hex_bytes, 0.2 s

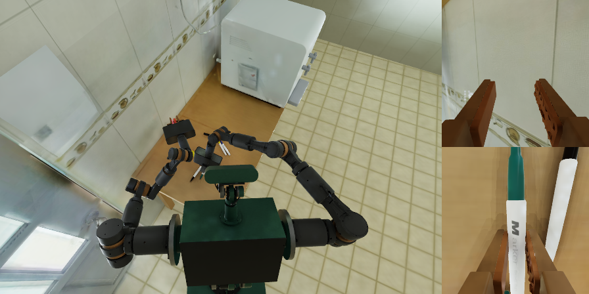R -80 1170 518, -18 98 -12, -91 -12 40, 10. L -236 959 711, -36 23 90, -93 1 -37, 26. Camera 1204, 1 87 49, 100 -1 0

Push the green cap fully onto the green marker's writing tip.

7F980080A7F87F6D17FFF800800800800800800A50
